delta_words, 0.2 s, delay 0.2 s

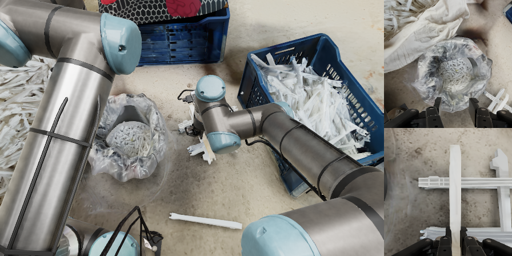R 38 873 441, -2 100 8, 94 0 33, 15. L -228 550 419, 0 100 0, 61 0 79, 44. Camera 963, 0 88 47, 100 0 0

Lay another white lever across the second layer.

R right 1 down 24 away 17 tipaway 0 close 15 L close 1
